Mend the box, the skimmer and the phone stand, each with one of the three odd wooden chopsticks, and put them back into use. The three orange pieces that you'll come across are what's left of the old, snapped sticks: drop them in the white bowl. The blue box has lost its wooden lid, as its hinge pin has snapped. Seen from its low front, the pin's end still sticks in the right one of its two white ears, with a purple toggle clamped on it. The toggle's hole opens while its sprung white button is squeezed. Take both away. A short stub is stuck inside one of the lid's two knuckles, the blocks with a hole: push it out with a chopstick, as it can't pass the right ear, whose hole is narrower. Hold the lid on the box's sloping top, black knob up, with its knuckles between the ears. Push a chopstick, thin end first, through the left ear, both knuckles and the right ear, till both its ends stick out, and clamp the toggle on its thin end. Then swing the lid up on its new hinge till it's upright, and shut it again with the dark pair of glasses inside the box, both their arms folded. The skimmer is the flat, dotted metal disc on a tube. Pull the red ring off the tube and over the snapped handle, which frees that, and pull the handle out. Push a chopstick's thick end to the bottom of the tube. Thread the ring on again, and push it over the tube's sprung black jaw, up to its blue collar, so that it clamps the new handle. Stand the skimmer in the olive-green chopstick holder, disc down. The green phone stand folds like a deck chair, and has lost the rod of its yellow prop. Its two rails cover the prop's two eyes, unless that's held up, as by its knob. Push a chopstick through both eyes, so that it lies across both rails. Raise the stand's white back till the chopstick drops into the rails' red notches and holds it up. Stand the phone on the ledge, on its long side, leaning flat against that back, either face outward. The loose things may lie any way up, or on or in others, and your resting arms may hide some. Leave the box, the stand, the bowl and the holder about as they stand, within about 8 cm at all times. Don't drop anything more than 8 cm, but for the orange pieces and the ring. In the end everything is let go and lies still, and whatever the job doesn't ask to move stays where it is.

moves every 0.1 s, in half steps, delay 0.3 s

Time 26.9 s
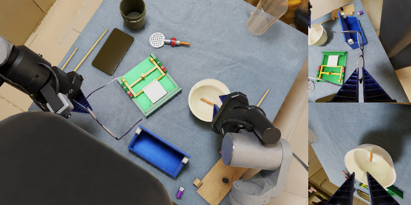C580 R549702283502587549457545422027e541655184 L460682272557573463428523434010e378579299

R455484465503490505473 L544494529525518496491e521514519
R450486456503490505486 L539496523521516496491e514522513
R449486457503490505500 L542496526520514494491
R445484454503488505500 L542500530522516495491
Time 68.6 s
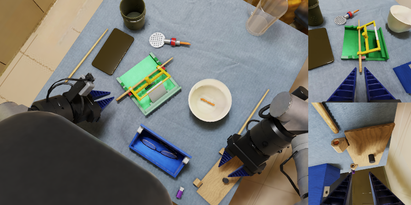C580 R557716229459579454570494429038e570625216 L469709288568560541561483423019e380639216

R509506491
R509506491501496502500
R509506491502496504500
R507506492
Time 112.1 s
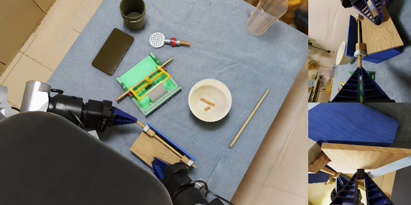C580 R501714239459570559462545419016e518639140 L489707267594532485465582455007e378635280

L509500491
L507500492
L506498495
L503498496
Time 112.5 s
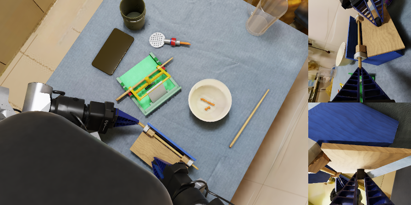C580 R501714239459570559462545419016e518639140 L491707266594532485465582455007e378636279

hold
hold
hold
R500500500500500500514
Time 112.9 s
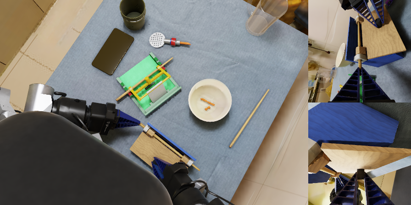C580 R501714239459570559462545419016e518639140 L491707266594532485465582455007e378637279

R500500500500500500514
R500500500500500500511
hold
hold
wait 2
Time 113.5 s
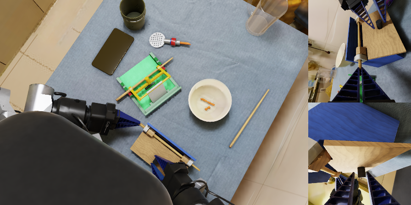C580 R501714239459570559462545419028e518638139 L491707265594532485465582455007e378637278

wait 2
R511480478
R524460459497500499500
R520468438488500495524
R510480432483502493524
R501488441486502494513
R500496439482504491500
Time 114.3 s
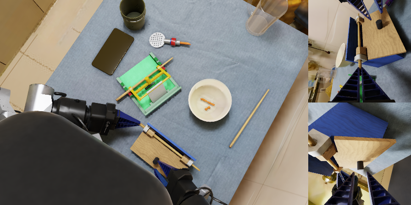C580 R504708230460573555462542417044e518632134 L491707265594532485465582455007e378637278

R498502431475504490500
R496500435476504492500
R512506444472504490500
R524514450466506486500
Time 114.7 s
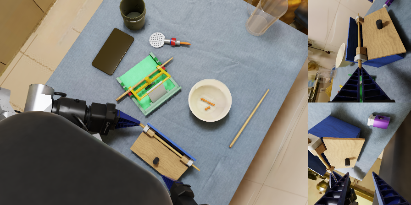C580 R505708217467583545462532413051e515625129 L491707265594532485465582455007e378637278

R542522481468506485500
R546524506474504489500
R539518516482502491500
R531516511486502494500
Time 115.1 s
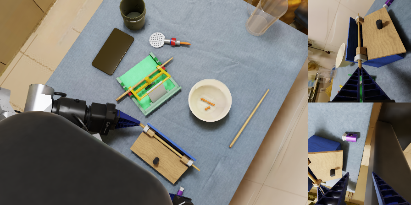C580 R511712209476594524461514409051e514627131 L491707265594532485465582455007e378637278

R526516511488502495500
R523514511488502495500
R517512507491502496500
R514510506494500496500
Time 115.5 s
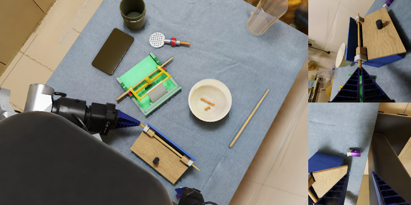C580 R518715211481597515460506409051e518636138 L491707265594532485465582455007e378637278

R511508503493500499500
R511506503495502498500
R511506503495502498500
R510508502495502498500
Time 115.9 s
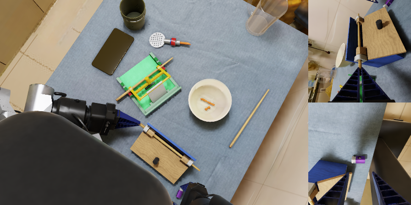C580 R520717213483598510460503409051e521640142 L491707265594532485465582455007e378637278

R509508504495500498500
R503504501
Re512498501
Re509496495
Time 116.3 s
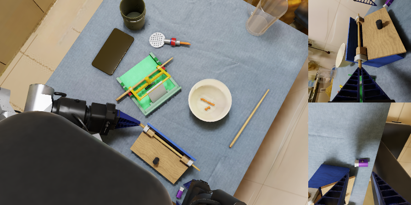C580 R523718213485599507459500409051e523643144 L491707265594532485465582455007e378637278

hold
hold
hold
R498516496
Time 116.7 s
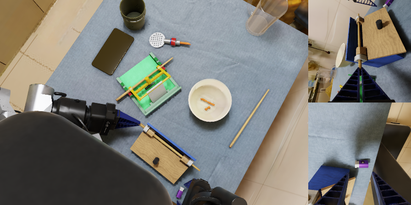C580 R523718213485599506459500409051e524643145 L491707265594532485465582455007e378637278

R497526495501502502500
R495528489
R495516491
R495512496
R497514499
